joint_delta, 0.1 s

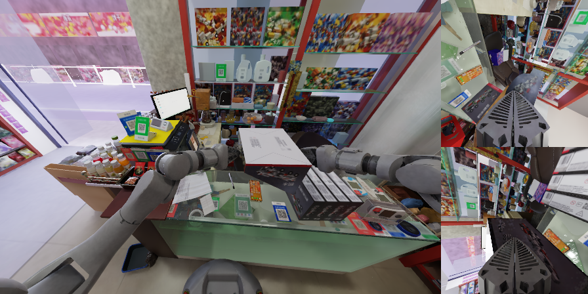R joints -86 -48 43 -124 156 -23 -46, 530 -337 372, 80 37 -47, -41 -24 -88, 0. L joints 47 34 26 -141 -138 -22 51, 534 -59 370, 65 -66 -38, 50 1 86, 0. Base. Camera 62 23 743, 81 0 -58, 0 -100 1

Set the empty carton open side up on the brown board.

B501510500
